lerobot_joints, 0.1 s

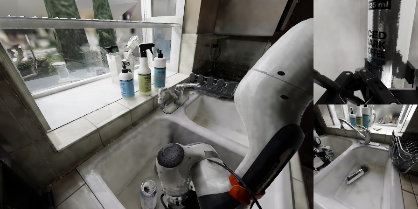R joints 17 34 16 -125 -22 146 56, 415 283 -208, -11 -11 -99, 9 99 -12, 53. Camera 343 493 400, 58 -62 -52, -73 -69 0
{"j1.pos": 16.9, "j2.pos": 33.9, "j3.pos": 15.8, "j4.pos": -124.9, "j5.pos": -22.1, "j6.pos": 146.4, "j7.pos": 55.7, "grip.pos": 60}

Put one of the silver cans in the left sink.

{"j1.pos": 19.6, "j2.pos": 34.6, "j3.pos": 13.5, "j4.pos": -124.7, "j5.pos": -24.7, "j6.pos": 147.8, "j7.pos": 59.5, "grip.pos": 60}
